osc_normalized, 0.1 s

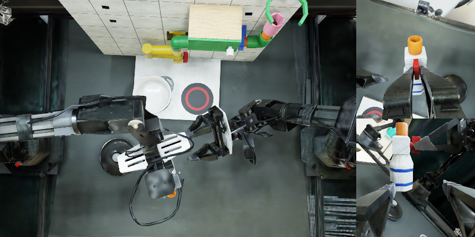R -9 -18 204, -48 86 18, 67 23 70, 68. L -68 38 250, -56 -19 -80, -34 94 2, 7. Camera -2 0 949, 9 1 -100, 1 -100 -1

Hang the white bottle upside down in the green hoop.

[-0.006, 0.005, 0.000, 0.000, 0.000, 0.000, -0.99, 0.008, -0.001, 0.015, 0.008, -0.022, -0.005, 1.00]
